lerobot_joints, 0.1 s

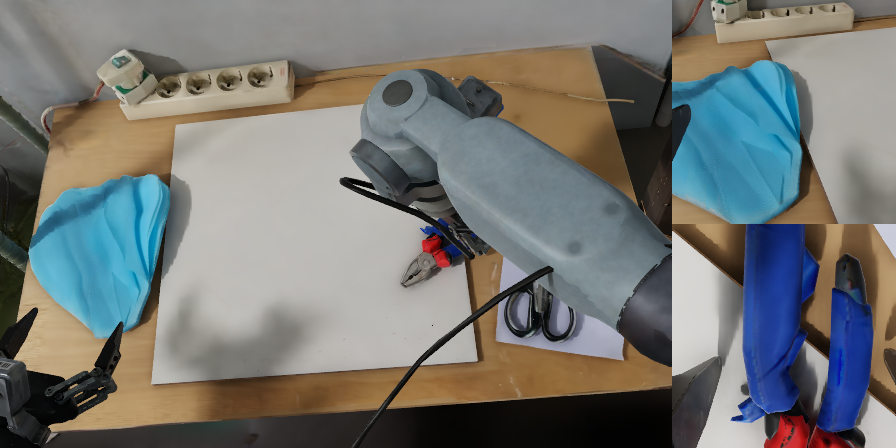R joints 6 58 -55 74 152 -4 76, 575 -192 14, 13 -11 -98, -66 -75 0, 79. L joints 102 -74 -32 -128 -13 13 0, 419 208 135, 96 -14 -26, -15 -99 0, 101. Camera 153 -189 849, 46 15 -88, 6 -99 -14
{"right_j1.pos": 6.1, "right_j2.pos": 57.8, "right_j3.pos": -54.9, "right_j4.pos": 74.0, "right_j5.pos": 152.5, "right_j6.pos": -3.5, "right_j7.pos": 76.4, "right_grip.pos": 78, "left_j1.pos": 102.0, "left_j2.pos": -74.0, "left_j3.pos": -31.6, "left_j4.pos": -128.2, "left_j5.pos": -12.9, "left_j6.pos": 12.5, "left_j7.pos": 0.0, "left_grip.pos": 100}

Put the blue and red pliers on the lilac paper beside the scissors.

{"right_j1.pos": 6.2, "right_j2.pos": 57.7, "right_j3.pos": -54.9, "right_j4.pos": 74.3, "right_j5.pos": 152.6, "right_j6.pos": -3.4, "right_j7.pos": 76.6, "right_grip.pos": 67, "left_j1.pos": 102.0, "left_j2.pos": -74.0, "left_j3.pos": -31.6, "left_j4.pos": -128.2, "left_j5.pos": -12.9, "left_j6.pos": 12.5, "left_j7.pos": 0.0, "left_grip.pos": 100}
